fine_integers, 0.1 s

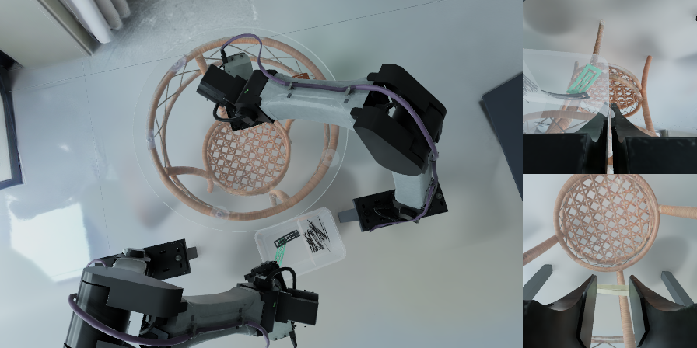R 293 -2 18, 42 3 -91, 7 -100 0, 34. L -71 30 -32, 2 -13 -99, -11 98 -14, 2. Camera 9 27 784, 18 -4 -98, -23 -97 0
29292,-153,1839,-30516,-1036,-6773,3392,-7093,2983,-3175,-1790,31159,-2124,193

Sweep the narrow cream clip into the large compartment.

21780,-1436,1079,-31347,-154,-5528,3336,-7090,2990,-3182,-1792,31159,-2120,0
